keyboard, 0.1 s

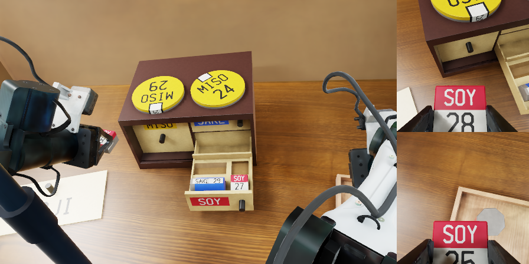R 219 537 387, -1 80 60, 100 4 -3, 37. L -265 440 445, 26 66 71, 94 0 -34, 37. Camera 700, -12 71 70, 99 16 0

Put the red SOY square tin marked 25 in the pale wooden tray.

R> d7 f4 s3 q1 x37 L> x37
